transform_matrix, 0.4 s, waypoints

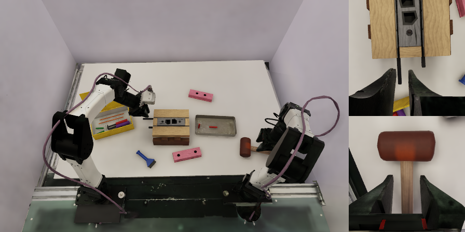R 198 -391 67, -9 2 -100, 97 -21 -9, 45. L 330 115 140, -2 -75 -66, -100 7 -5, 20. Camera -177 -4 944, 52 0 -85, -1 -100 0
right matrix: 0.212 0.973 -0.089 0.198 0.977 -0.211 0.024 -0.391 0.005 -0.092 -0.996 0.067; gripper: 0.045
left matrix: -0.086 -0.996 -0.015 0.330 -0.657 0.068 -0.751 0.115 0.749 -0.054 -0.660 0.140; gripper: 0.020

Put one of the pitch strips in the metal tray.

right matrix: 0.210 0.974 -0.090 0.198 0.978 -0.208 0.026 -0.391 0.006 -0.093 -0.996 0.067; gripper: 0.046
left matrix: -0.017 -1.000 -0.012 0.340 -0.779 0.021 -0.626 0.126 0.626 -0.002 -0.780 0.107; gripper: 0.024
